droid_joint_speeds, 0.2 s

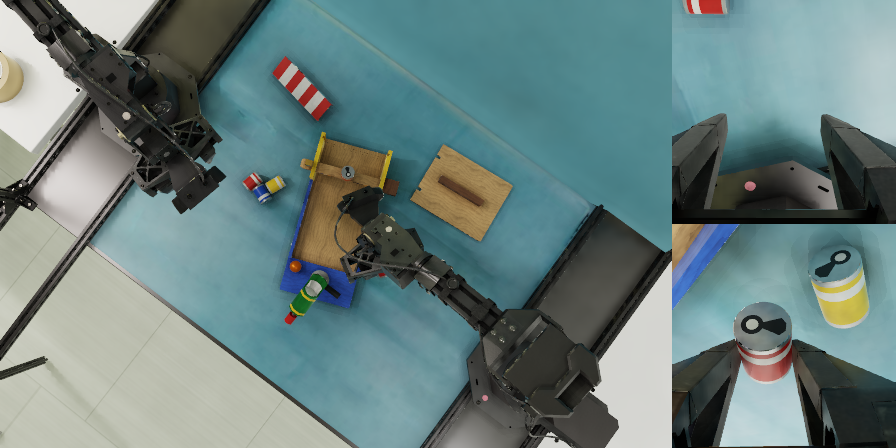R joints -6 22 14 9 73 20, 10 -118 53, -18 -28 -94, 85 -53 -1, 25. L joints -13 -37 50 -1 64 0, -50 268 167, -5 -20 -98, -97 24 1, 46. Camera -27 -23 1068, 5 3 -100, 59 -81 0

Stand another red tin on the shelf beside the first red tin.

[0.22, -0.96, 0.75, -0.60, -1.03, 0.11, 1.00, 0.00, 0.00, 0.00, 0.00, 0.00, 0.00, 0.24]
